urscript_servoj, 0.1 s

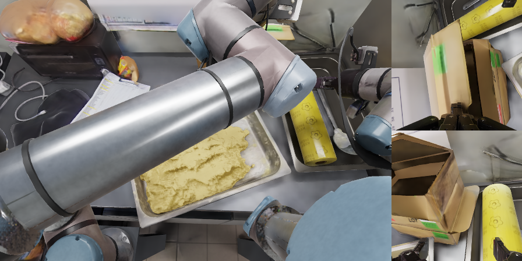R joints 49 -99 131 -139 -47 139, 521 -330 234, 60 37 -71, 23 -93 -29, 87. L joints 36 -80 87 -124 -67 -127, 582 -107 371, 56 -10 -82, -81 16 -57, 1. Camera 81 2 769, 43 4 -90, 4 -100 -3
servoj([0.8527, -1.7257, 2.2902, -2.4341, -0.8263, 2.4185]) # right
rq_move(1) # right
servoj([0.6301, -1.3901, 1.5265, -2.1712, -1.1761, -2.2158]) # left
rq_move(253) # left

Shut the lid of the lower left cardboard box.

rq_move(0) # right
servoj([0.6103, -1.4087, 1.6009, -2.2200, -1.1693, -2.2360]) # left
rq_move(254) # left
